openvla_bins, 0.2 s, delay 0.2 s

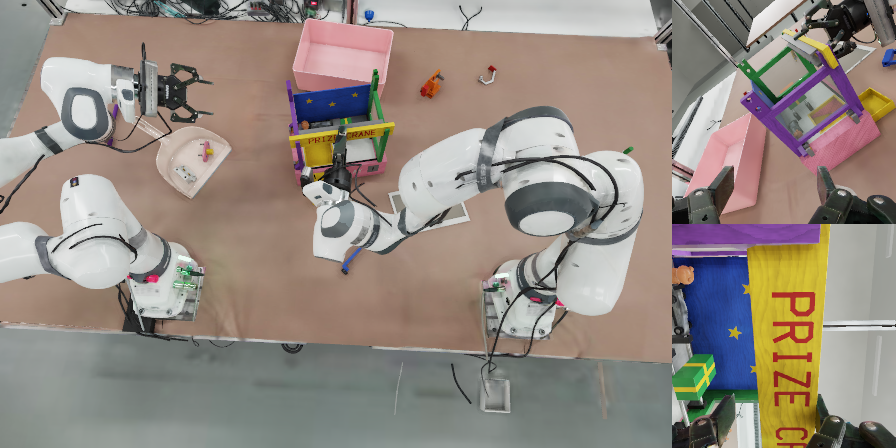R 19 -242 985, 11 -94 33, -2 -33 -94, 65. L -333 -333 957, 88 -2 48, -12 96 26, 68. Camera 1090, 1 -32 -95

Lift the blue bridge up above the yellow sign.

127 136 125 128 128 128 194 128 128 128 128 128 128 208
